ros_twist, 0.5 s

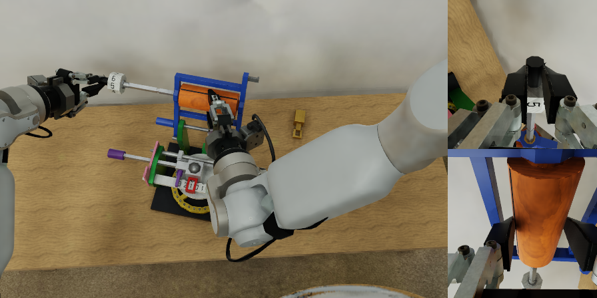R 580 45 445, 92 18 -35, -37 10 -92, 48. L 643 269 447, 64 -45 -63, 63 -17 76, 16. Camera 129 45 1214, 41 -3 -91, -6 -100 0

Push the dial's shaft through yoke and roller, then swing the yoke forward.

right_twist: {linear: {x: 0.000, y: 0.000, z: 0.000}, angular: {x: 0.00, y: 0.00, z: 0.00}}
right_gripper: {position: 0.003}
left_twist: {linear: {x: -0.007, y: -0.030, z: -0.001}, angular: {x: 0.00, y: 0.00, z: 0.00}}
left_gripper: {position: 0.000}
